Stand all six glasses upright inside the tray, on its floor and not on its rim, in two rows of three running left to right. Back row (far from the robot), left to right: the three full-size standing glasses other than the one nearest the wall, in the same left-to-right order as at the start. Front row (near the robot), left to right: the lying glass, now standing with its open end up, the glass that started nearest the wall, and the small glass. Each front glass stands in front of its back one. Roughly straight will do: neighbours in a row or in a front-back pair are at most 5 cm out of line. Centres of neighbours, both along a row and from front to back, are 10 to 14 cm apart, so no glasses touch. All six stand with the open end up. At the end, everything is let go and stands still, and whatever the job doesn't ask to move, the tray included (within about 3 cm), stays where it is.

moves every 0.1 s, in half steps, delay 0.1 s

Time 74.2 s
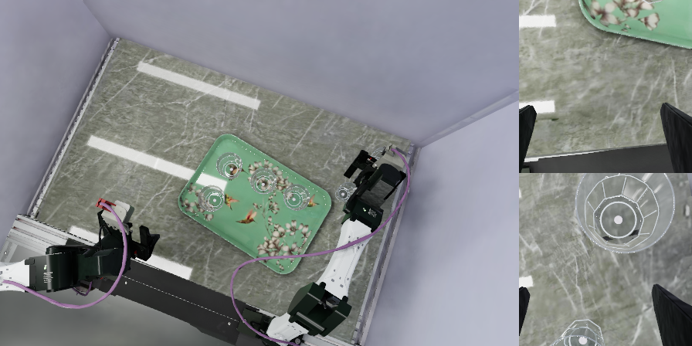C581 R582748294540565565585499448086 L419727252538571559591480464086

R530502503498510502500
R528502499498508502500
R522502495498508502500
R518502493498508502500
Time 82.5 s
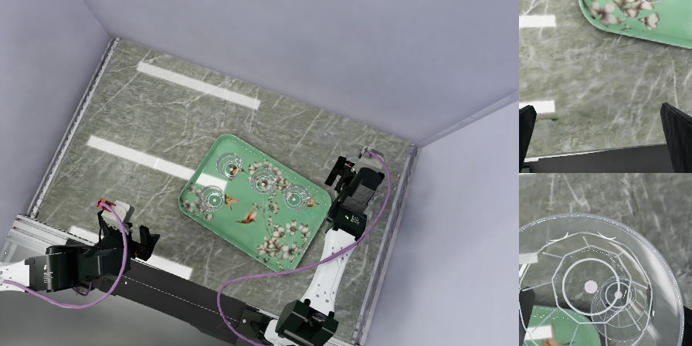C581 R563744290530568567592500460079 L419727252538571559591480464086

R405486473504480498490
R419486480504482498490
R419480484504482498490
R419482482506482498490
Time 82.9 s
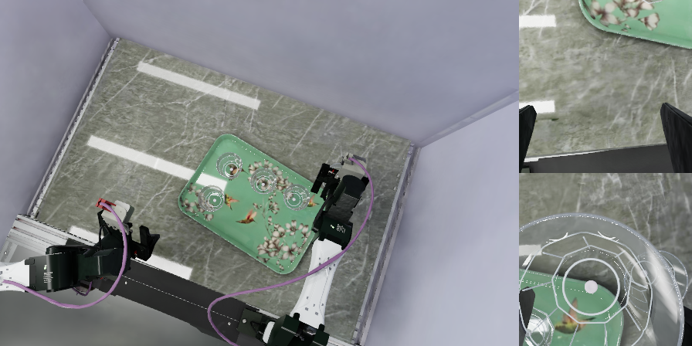C581 R552743286525567570594500467079 L419727252538571559591480464086

R405490471502480498490
R419492476502482500490
R419488478502482498490
R421490476502482498490
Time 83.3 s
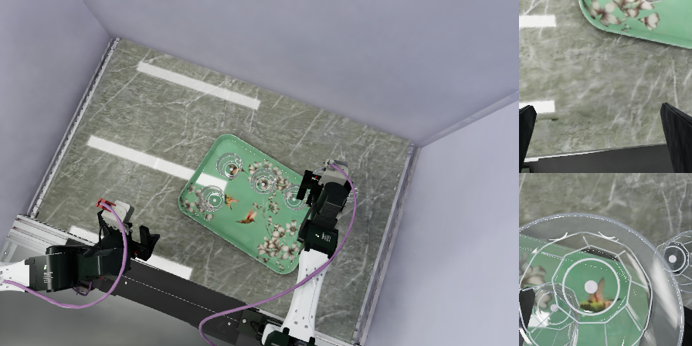C581 R541742283519566572597500474079 L419727252538571559591480464086

R406498465500480500490
R423496474500484500490
R423494474502484500490
R423496472500486500490
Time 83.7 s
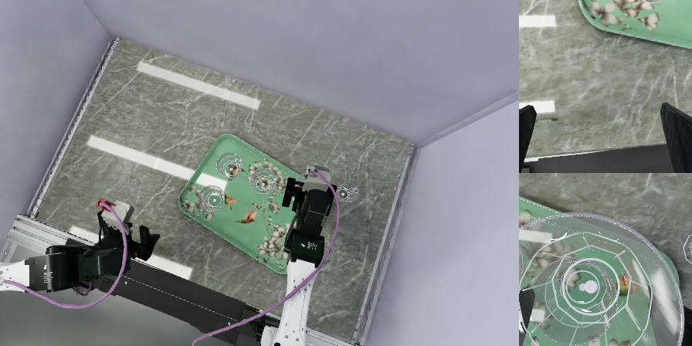C581 R529740279513565575599500483079 L419727252538571559591480464086

R408504461498482500490
R423502470498486500490
R425500468498488500490
R428504464498490502490
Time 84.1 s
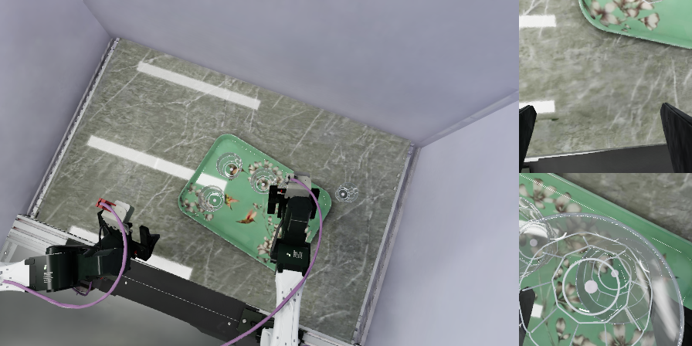C581 R518740276506565576600499492079 L419727252538571559591480464086

R416510456496488502490
R430508465496490502490
R430506465496490502490
R432510463496492502490
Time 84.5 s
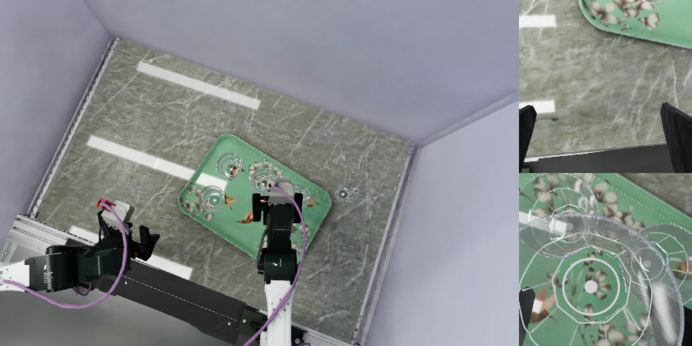C581 R507739272500564577600499500079 L419727252538571559591480464086

R418518454494490500490
R432516461494492500490
R438528463494492500490
R446546463494492500490
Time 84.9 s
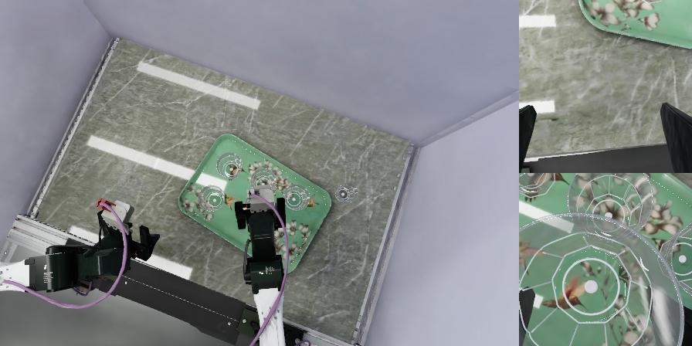C581 R495740268494563577600499508079 L419727252538571559591480464086

R438562459494490500490
R443574469496486502490
R461576484500486502490
R478580497504488502490
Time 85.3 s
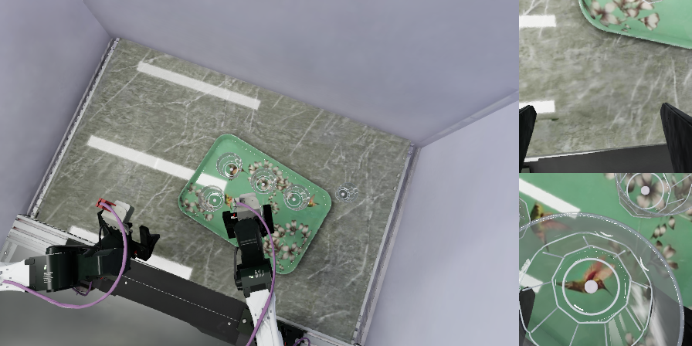C581 R487749262489567573599499516079 L419727252538571559591480464086

R484560501504490502490
R486560505504490500490
R488552507504490500490
R490554506504490500490
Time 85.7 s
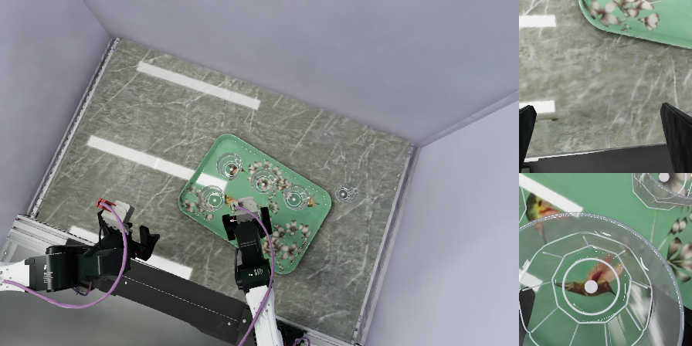C581 R486759261486566574598500518079 L419727252538571559591480464086

R492554502500490500490
R492546500500492500490
R494536502
R496532500
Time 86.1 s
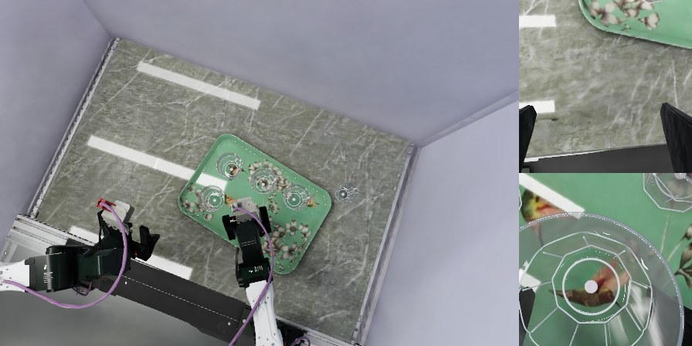C581 R485765262484566574598499522079 L419727252538571559591480464086

R498532498
R498528496
R498530494
R498532494
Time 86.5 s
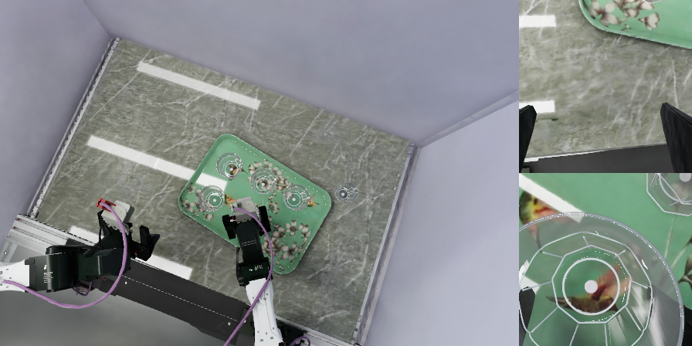C581 R485768263483564575597499522079 L419727252538571559591480464086

R500532492
R500528492
R500522492
R498518492
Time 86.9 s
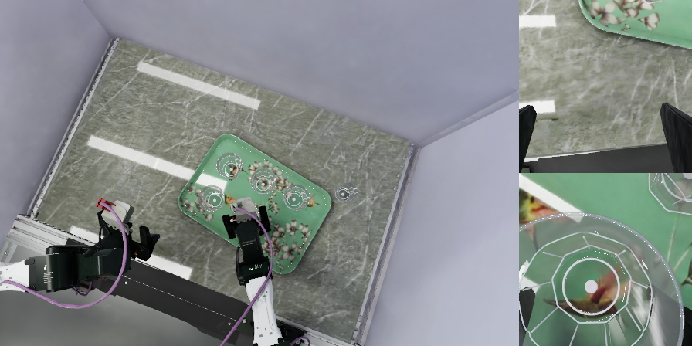C581 R485769263483564575597499522079 L419727252538571559591480464086

R498518490
R501520488494498500490
R501518488494498500490
R500514492
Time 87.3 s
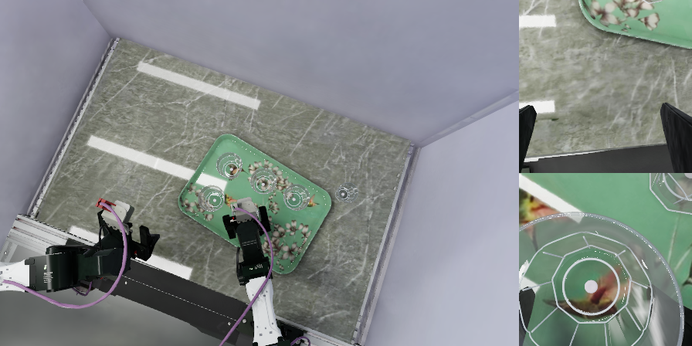C581 R485770263483564575597499523079 L419727252538571559591480464086

R500510492
R500510492
R500510492
R500510492
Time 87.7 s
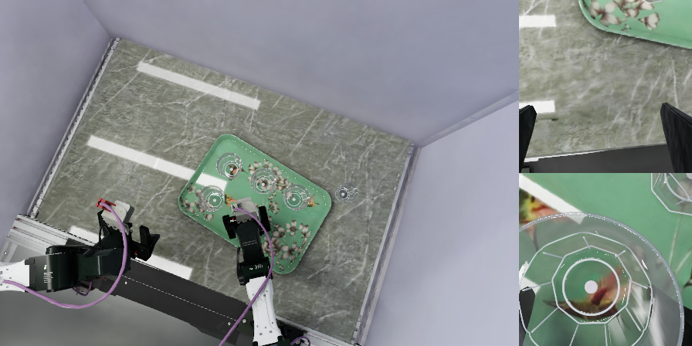C581 R485770263482564575597500523079 L419727252538571559591480464086

R500510492
R500510492
R500510492
R500510492
R500510492
R500510492
R500502492
R500494492
R500496492
R500496492
R500496492
R500496492
R500496492
R500496492
R500496496498500500514
R500494500500500500509
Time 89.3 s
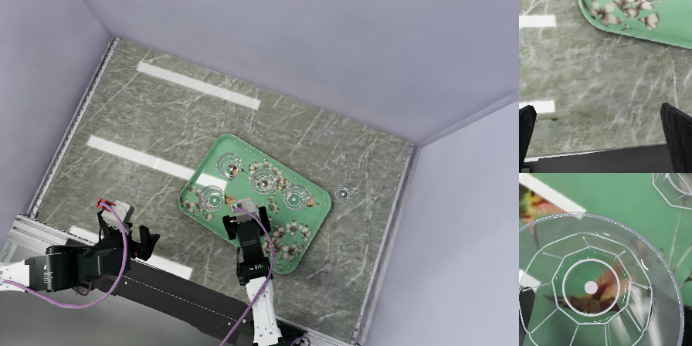C581 R485771262482566573597500523079 L419727252538571559591480464086

R500494504502500500509
R497486514508500500500
R497478524514500503500
R495476526514500503500
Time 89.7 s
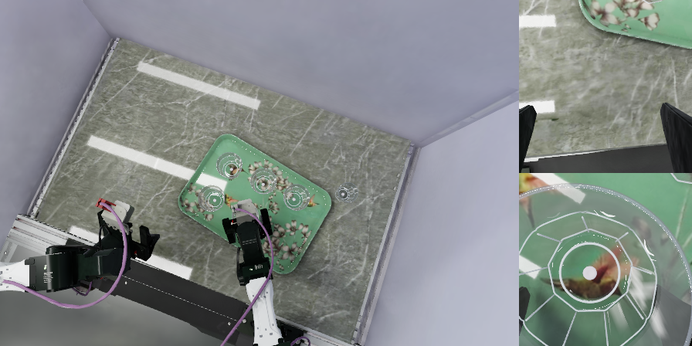C581 R485773258483570569597500523086 L419727252538571559591480464086

R495476524514500503500
R499472512512500503500
R502468498510500500500
R505462482506500500500
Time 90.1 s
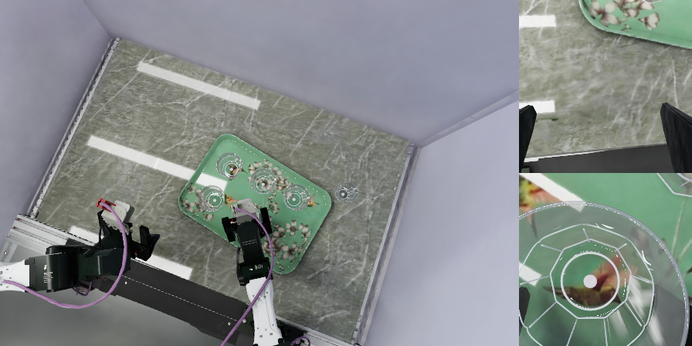C581 R485771260483567572597500523086 L419727252538571559591480464086

R508464468
R512474455
R515488443490500498500
R517488433488500497500
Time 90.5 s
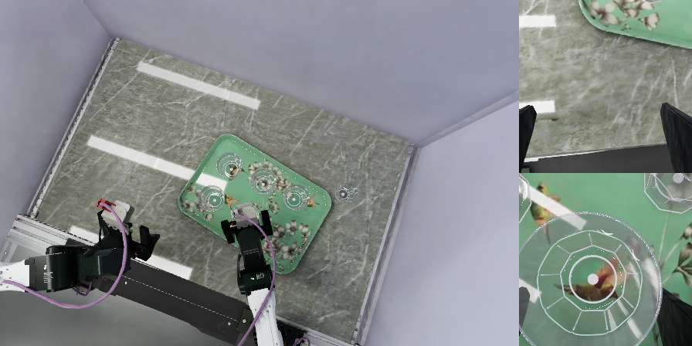C581 R485762259482561577597500523086 L419727252538571559591480464086

R518486427486500497500
R532466415486512497500
R545450408486524497500
R571464431484532497500
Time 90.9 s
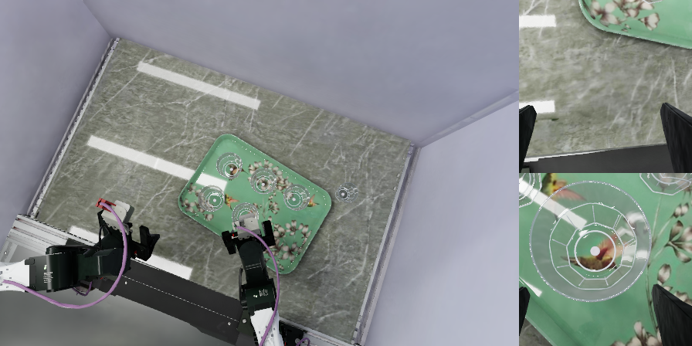C581 R487754251482560578597500523086 L419727252538571559591480464086

R592480464484536499500
R606502493482536499500
R578516494482526499500
R566516501486520499500
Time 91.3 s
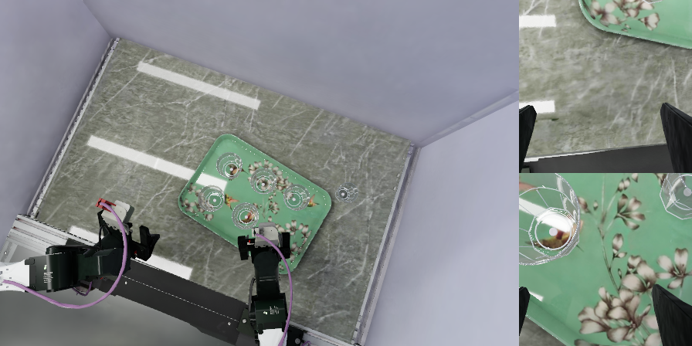C581 R501748247496562578600500505086 L419727252538571559591480464086

R561506513492516500500
R577504526494520500500
R567504523496518500500
R565498527500516500500
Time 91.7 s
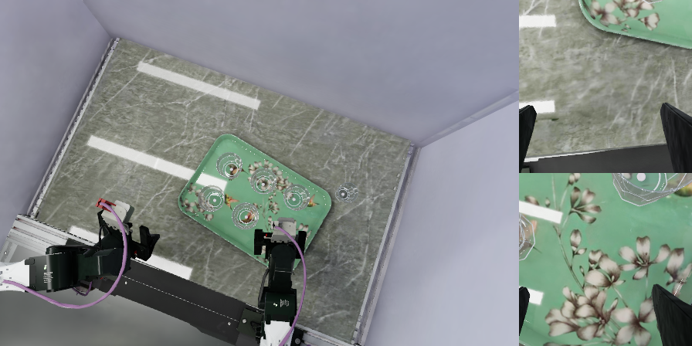C581 R513750249507566574600500491086 L419727252538571559591480464086

R566494533502516500500
R584492540504520500500
R566492533504516500500
R566494533504516500500
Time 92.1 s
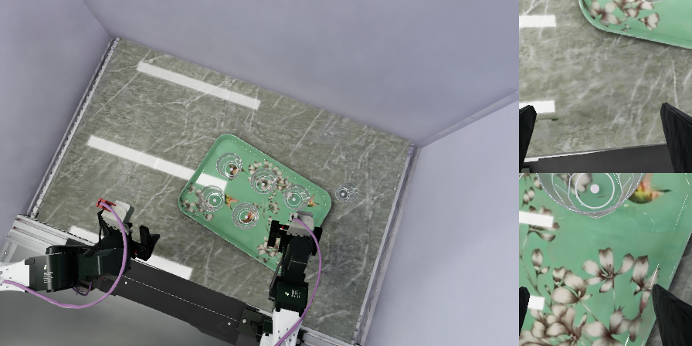C581 R523751252513567573598500482086 L419727252538571559591480464086

R568492535504516498500
R584492540502522498500
R570494534502518498500
R571494532502520498500
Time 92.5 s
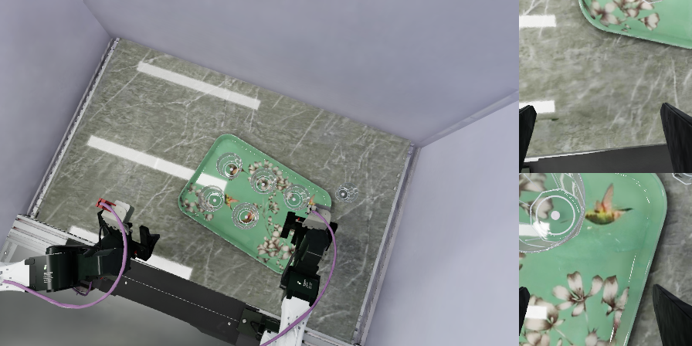C581 R533751257520567572596500473086 L419727252538571559591480464086

R577494532502522498500
R588496534502526498500
R577496528502522498500
R567498521502522500500
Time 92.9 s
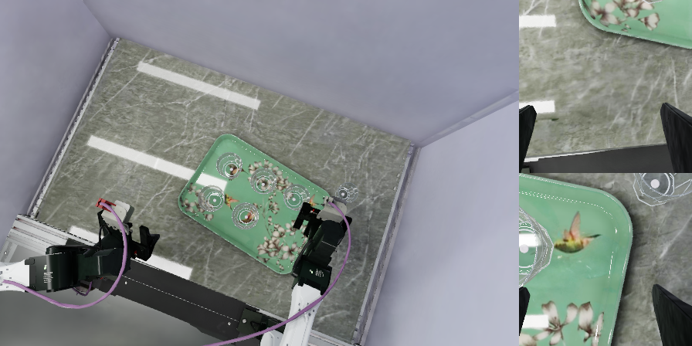C581 R543751261526566570594500465086 L419727252538571559591480464086

R557496519502520500500
R557496519502520500500
R553498517502518500500
R543500512500516500500
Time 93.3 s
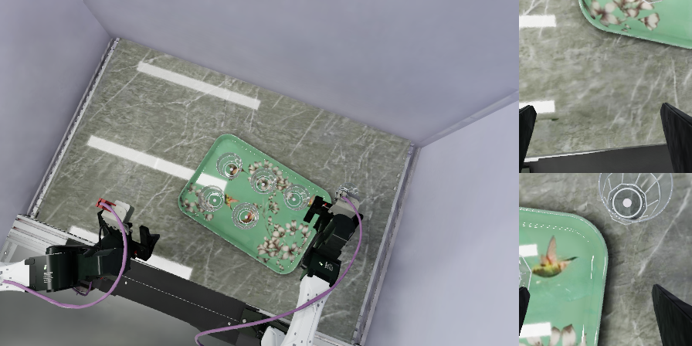C581 R551750264531566568591500459086 L419727252538571559591480464086

R538500510500514500500
R534498508500514500500
R534500506500514500500
R534500506500514502500
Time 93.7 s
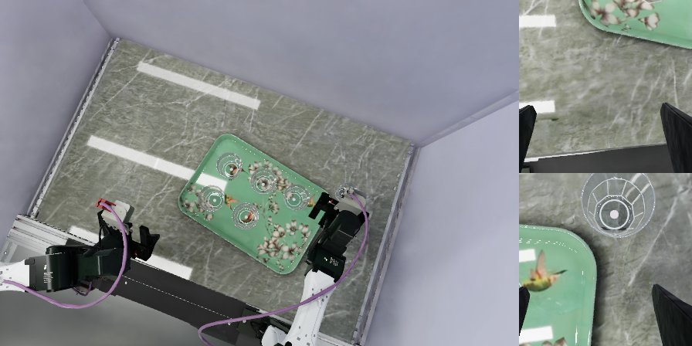C581 R555750266534566567590499456086 L419727252538571559591480464086

R532502506500514502500
R528502505500512502500
R520502501500510502500
R516502499500508500500
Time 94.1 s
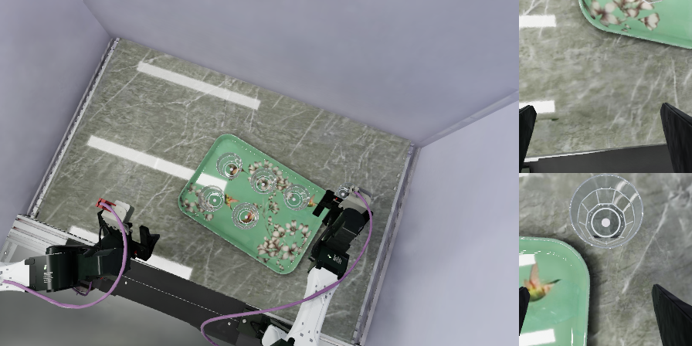C581 R557750267536566567588500453086 L419727252538571559591480464086

R514502499500508500500
R514502499500508500500
R514502499500508500500
R512502499500508500500
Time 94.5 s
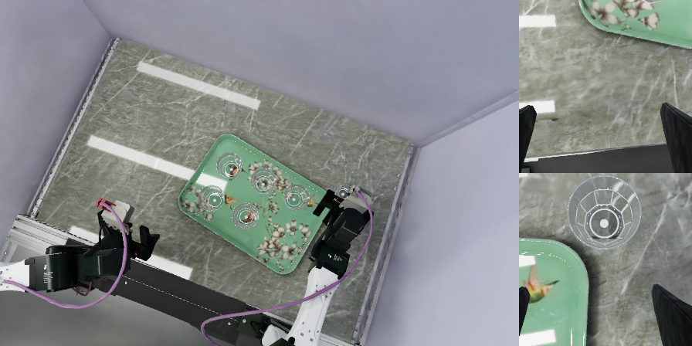C581 R558750267536566566588500452086 L419727252538571559591480464086

R510500498
R504498500
hold
hold
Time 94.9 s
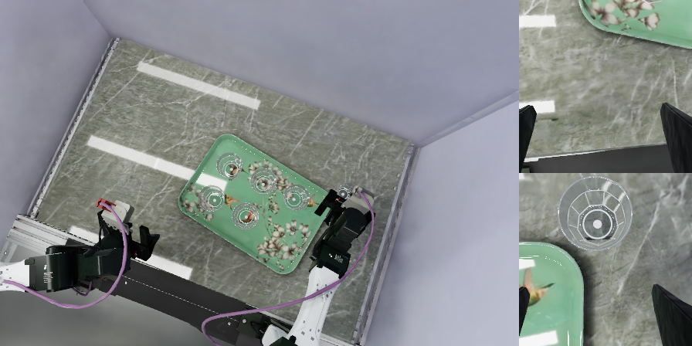C581 R559750267538566565586500449086 L419727252538571559591480464086

hold
hold
R506528508
R511558517
R515578521
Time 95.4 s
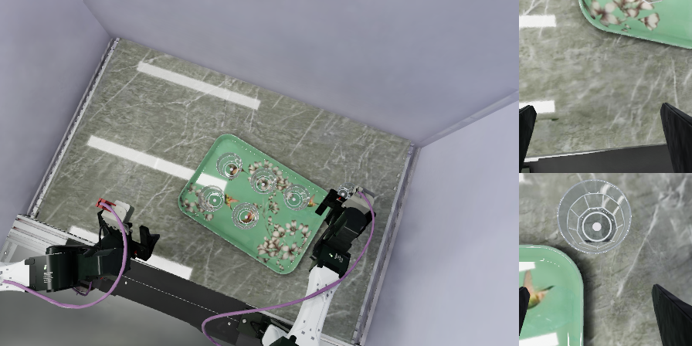C581 R560752269539565565586500449086 L419727252538571559591480464086

R517588525498502502500
R519578527
R520560531
R515538525
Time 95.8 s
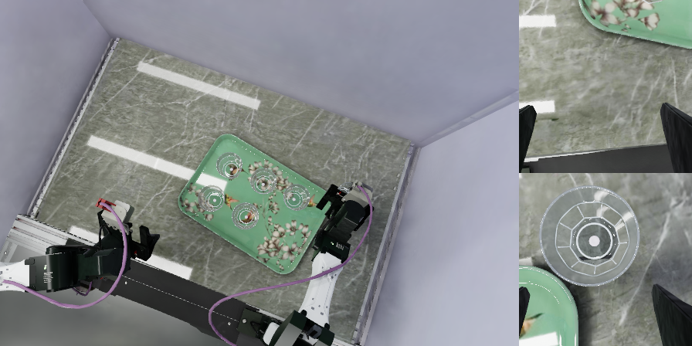C581 R563764272538567563586500449086 L419727252538571559591480464086

R517520527
R519506529506502496500
R519506529506502496500
R513512521
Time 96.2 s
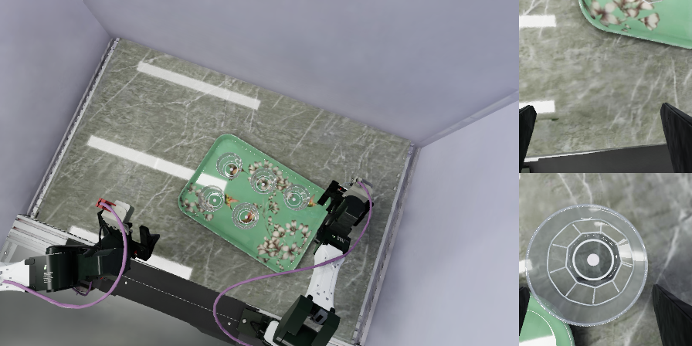C581 R565769276539566564585500448086 L419727252538571559591480464086

R507514512
R507512512
R507510512
R506508510
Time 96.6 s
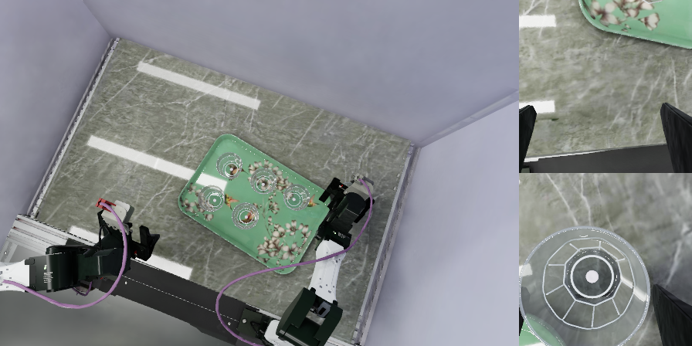C581 R567771278540566564585500448086 L419727252538571559591480464086

R506508508
R504508508
R504506506
R502504504
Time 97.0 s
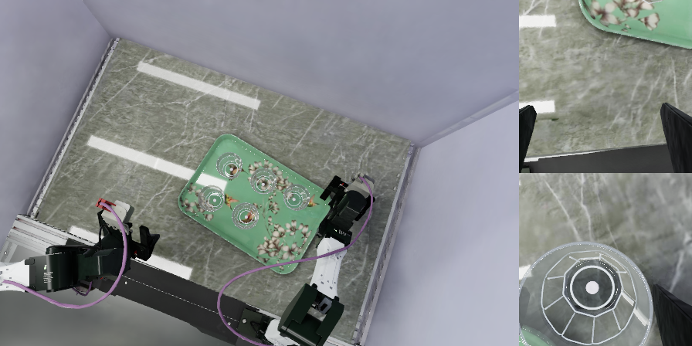C581 R568772280540565564585500448086 L419727252538571559591480464086

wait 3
R500504498
R498504498
R498504498498500500460
R498504498498500500460
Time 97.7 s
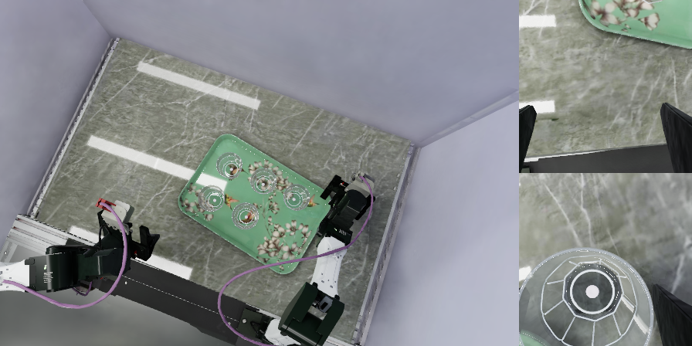C581 R568772280540565564585500448081 L419727252538571559591480464086

R498502498498500500460
R498502498498500502460
R498504498498500502460
R498502498498500502460
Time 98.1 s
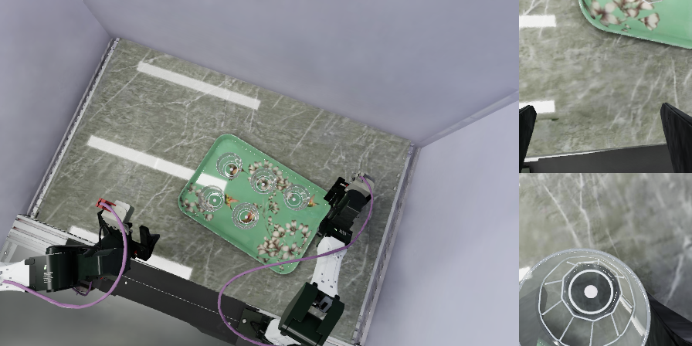C581 R568772280540565564585500447061 L419727252538571559591480464086

R498480498
R498456498
R498412498500496500490
R498370500502494500490
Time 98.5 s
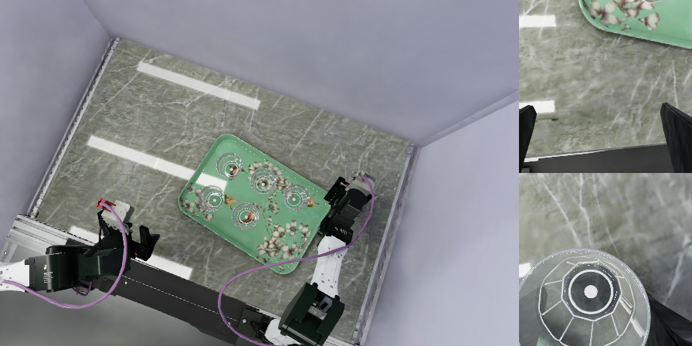C581 R568772280539567563585500447061 L419727252538571559591480464086

R498378500504494498490
R498402498506494496490
R494450490502494498490
R489488483496494502490
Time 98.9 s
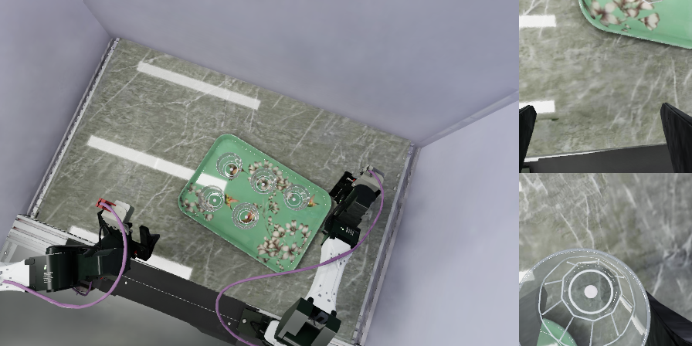C581 R569757282540565565585500447061 L419727252538571559591480464086

R491492488498494502490
R494486494
R496482496
R498482498
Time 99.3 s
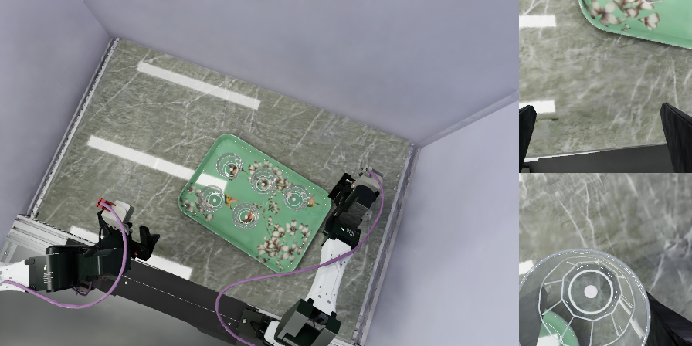C581 R568758280538567563586500448061 L419727252538571559591480464086

R498484500
R498492500
hold
R500508498
